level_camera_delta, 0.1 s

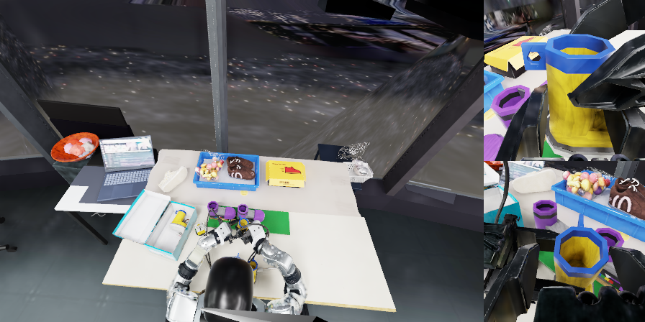R 36 831 406, -54 26 80, 82 -4 57, 61. L 31 862 412, 86 7 51, 49 19 -85, 40. Camera 1019, 3 74 67, 100 -3 0

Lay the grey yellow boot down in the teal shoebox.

R511492485500501500501 L500500500500500500460
